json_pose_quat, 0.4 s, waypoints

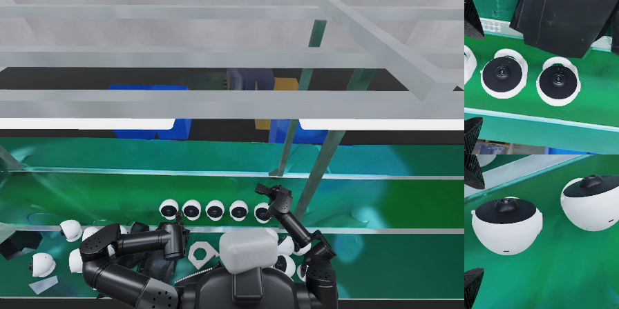R 546 -188 146, 25 12 -96, 91 -38 19, 92. L 422 309 211, 72 14 -68, 67 11 74, 92. Camera -123 45 1314, 69 -1 -73, -1 -100 1
{"right": {"position": [0.546, -0.188, 0.146], "rotation": [0.023, 0.818, 0.558, 0.137], "gripper": 0.092}, "left": {"position": [0.422, 0.309, 0.211], "rotation": [0.252, 0.590, 0.701, 0.313], "gripper": 0.092}}

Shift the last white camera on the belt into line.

{"right": {"position": [0.553, -0.187, 0.142], "rotation": [0.023, 0.817, 0.563, 0.120]}, "left": {"position": [0.413, 0.319, 0.210], "rotation": [0.249, 0.587, 0.698, 0.328]}}
